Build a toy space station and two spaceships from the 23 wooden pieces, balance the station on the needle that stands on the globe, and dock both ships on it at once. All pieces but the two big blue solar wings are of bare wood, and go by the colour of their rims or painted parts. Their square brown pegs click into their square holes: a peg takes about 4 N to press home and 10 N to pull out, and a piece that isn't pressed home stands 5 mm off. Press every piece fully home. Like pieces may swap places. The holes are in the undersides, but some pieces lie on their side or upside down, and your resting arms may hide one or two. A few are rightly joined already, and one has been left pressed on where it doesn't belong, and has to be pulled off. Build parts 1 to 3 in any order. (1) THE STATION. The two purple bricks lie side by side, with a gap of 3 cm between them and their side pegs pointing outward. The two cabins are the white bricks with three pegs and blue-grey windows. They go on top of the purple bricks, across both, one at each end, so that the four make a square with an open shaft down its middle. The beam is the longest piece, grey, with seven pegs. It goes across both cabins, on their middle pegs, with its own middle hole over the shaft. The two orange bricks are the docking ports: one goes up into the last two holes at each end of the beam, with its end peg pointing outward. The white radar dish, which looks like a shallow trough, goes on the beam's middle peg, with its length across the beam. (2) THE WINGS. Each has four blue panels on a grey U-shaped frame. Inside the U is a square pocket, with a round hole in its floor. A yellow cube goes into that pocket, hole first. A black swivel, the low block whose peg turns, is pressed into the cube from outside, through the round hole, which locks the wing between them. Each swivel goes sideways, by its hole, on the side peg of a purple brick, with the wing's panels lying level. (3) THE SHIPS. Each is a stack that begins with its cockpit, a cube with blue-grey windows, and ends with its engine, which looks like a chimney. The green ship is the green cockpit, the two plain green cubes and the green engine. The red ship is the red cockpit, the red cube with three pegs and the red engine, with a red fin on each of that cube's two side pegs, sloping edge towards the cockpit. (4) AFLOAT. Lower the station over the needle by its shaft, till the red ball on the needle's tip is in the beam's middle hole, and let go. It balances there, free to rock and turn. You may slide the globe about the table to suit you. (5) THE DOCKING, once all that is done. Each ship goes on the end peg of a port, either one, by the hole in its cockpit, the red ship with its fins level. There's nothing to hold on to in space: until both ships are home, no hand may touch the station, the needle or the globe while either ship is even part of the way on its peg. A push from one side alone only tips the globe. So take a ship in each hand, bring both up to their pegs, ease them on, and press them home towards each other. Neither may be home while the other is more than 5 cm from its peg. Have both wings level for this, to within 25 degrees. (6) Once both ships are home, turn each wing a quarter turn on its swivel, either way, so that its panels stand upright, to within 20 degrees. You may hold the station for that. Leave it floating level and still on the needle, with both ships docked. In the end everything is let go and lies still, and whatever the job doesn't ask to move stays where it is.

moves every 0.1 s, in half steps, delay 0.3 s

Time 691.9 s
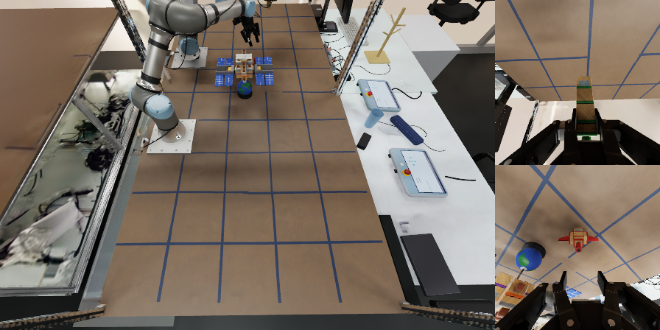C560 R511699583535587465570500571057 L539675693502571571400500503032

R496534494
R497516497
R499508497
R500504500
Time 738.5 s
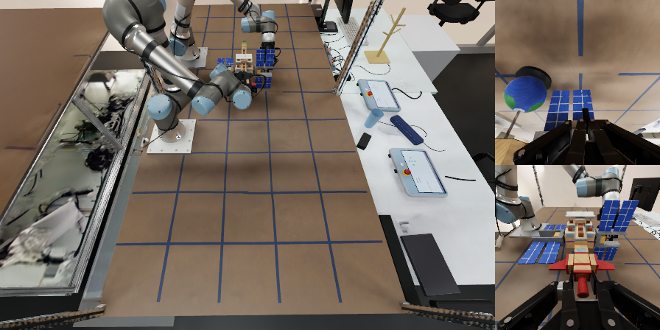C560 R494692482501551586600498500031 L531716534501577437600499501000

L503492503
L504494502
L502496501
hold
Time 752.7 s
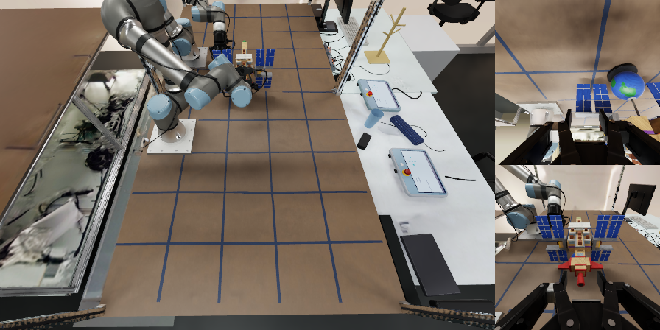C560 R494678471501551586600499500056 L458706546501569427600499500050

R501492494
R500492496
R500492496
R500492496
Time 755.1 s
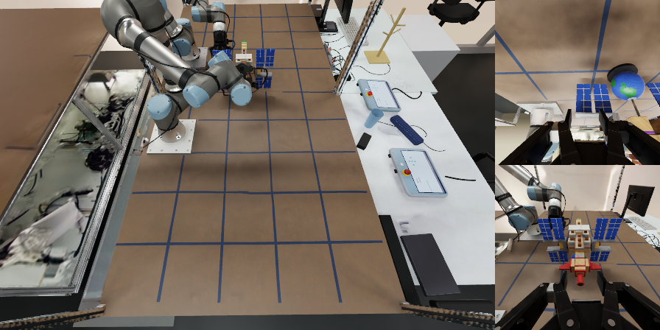C560 R494674469501551586600498500056 L458706546501569427600499500050

done
